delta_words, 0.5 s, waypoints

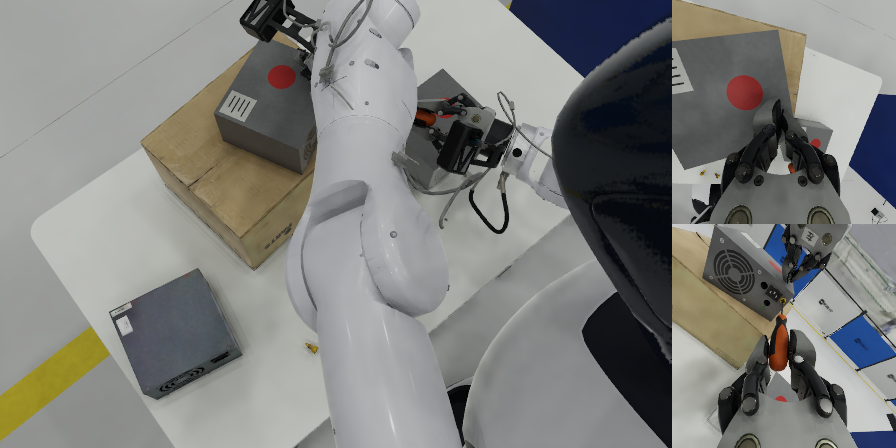R 119 855 507, -90 2 44, 33 -64 70, 24. L -34 816 570, -28 85 45, 57 -23 79, 0. Camera 1082, 0 93 36, 100 0 0

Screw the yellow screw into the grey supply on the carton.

R left 2 up 2 away 1 tipnear 51 cw 1 tipleft 25 close 24 L right 5 down 11 near 6 tipnear 1 tipright 1
